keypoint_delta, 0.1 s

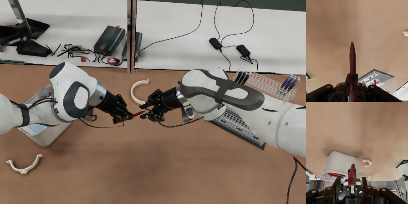R 32 797 503, -77 64 -5, 6 0 -100, 43. L -23 833 502, 64 77 4, -6 0 100, 8. Camera 1097, 7 82 57, 100 -9 0

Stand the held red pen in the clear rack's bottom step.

R499503499501501504501501495 L500500500501500492499500508
